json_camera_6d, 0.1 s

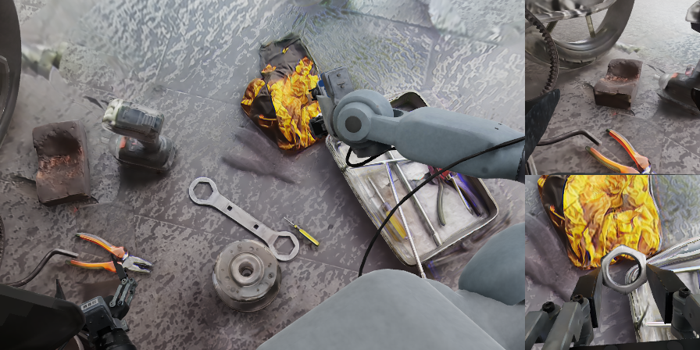R 126 -107 1375, -11 -6 99, 94 -34 9, 38. L -318 163 1209, -43 -76 49, 90 -42 13, 101. Camera 1443, 0 -27 -96
{"right": {"position": [0.126, -0.107, 1.375], "rotation": [-0.335, -0.938, -0.091, 0.935, -0.343, 0.089], "gripper": 0.038}, "left": {"position": [-0.318, 0.163, 1.209], "rotation": [-0.109, -0.493, -0.863, 0.898, -0.422, 0.127], "gripper": 0.101}}

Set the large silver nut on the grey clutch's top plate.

{"right": {"position": [0.091, -0.053, 1.342], "rotation": [-0.435, -0.894, -0.111, 0.886, -0.447, 0.127], "gripper": 0.000}, "left": {"position": [-0.318, 0.163, 1.209], "rotation": [-0.109, -0.493, -0.863, 0.898, -0.422, 0.127], "gripper": 0.101}}
